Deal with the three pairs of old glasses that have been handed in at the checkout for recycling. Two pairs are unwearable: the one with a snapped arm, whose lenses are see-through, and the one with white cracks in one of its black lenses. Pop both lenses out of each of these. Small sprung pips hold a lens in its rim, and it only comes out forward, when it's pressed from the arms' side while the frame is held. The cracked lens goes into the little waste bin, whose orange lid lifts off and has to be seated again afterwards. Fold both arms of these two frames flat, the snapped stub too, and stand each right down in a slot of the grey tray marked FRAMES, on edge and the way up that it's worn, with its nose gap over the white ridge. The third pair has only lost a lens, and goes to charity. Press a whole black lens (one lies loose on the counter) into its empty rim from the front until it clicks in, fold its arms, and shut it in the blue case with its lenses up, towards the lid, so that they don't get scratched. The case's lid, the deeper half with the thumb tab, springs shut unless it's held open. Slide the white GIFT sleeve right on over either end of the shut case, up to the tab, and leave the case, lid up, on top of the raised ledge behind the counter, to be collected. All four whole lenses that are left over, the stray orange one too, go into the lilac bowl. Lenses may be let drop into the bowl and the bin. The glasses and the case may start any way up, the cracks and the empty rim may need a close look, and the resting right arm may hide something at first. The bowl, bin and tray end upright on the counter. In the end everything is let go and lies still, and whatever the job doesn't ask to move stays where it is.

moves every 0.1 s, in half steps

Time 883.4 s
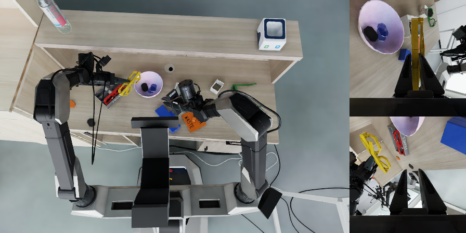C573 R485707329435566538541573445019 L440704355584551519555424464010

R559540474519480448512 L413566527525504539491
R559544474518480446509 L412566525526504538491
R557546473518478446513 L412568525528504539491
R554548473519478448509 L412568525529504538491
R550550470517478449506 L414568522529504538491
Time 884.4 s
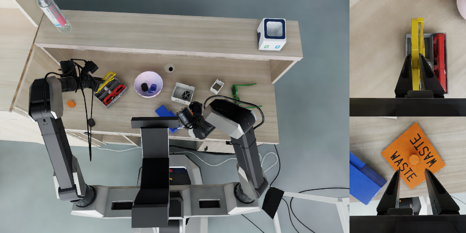C573 R520739315508588547598501483040 L402728369546574550574499433010

R496508498507494493500 L475530497502498511491
R483494504505498504500 L487520494
R478488510505498508500 L492516491
R477484512506500510500 L493514493
R479486511505500508500 L491514494
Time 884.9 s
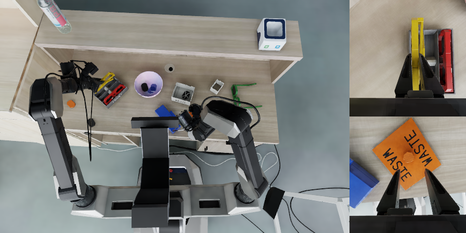C573 R521741314510587547599497484040 L401729369544574551574503433010

R479486511505500508500 L491514494
R484488508504500507500 L494512494
R490492506503500505500 L497510495
R493494504 L498506497
R497496502
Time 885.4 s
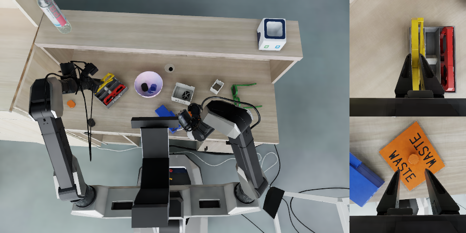C573 R519739315508587549599500484040 L400731369543575551575502433010

hold
hold
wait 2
R503510508 L500508500
R508518516 L499516498
R512524519 L499520498
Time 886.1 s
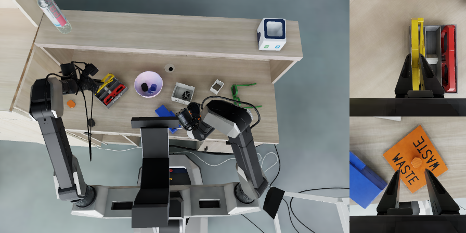C573 R519740317506586550599502485040 L400732369543575550575502433010

R514528515 L499520498
R509526511 L500514500
R510522508 L500510500
R510518508 L501508502
R510518508 L501510502
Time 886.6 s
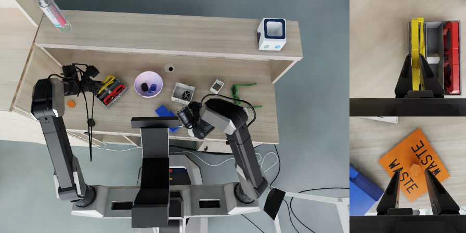C573 R520744319506586550599502485040 L400736368543575550575502433010

R508518509 L501510502
R509520506 L501512502
R507514503 L501506502
R507510500
R506506501
